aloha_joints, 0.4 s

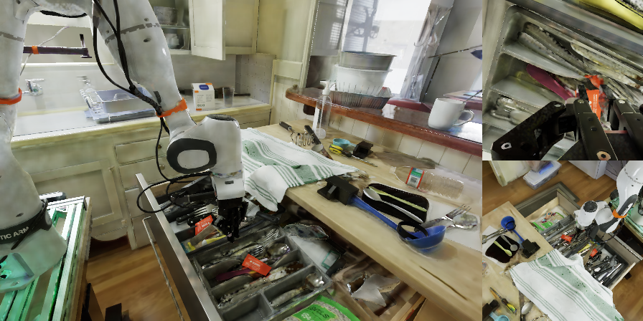R joints 7 22 -20 -139 4 165 47, 488 -139 -84, 6 -12 -99, 89 46 0, 19. Camera 273 -598 417, 40 80 -45, 90 -43 4
[0.129, 0.382, -0.345, -2.433, 0.069, 2.882, 0.828, 0.22]

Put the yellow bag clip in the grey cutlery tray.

[0.220, 0.281, -0.375, -2.571, 0.116, 2.813, 1.026, 0.22]
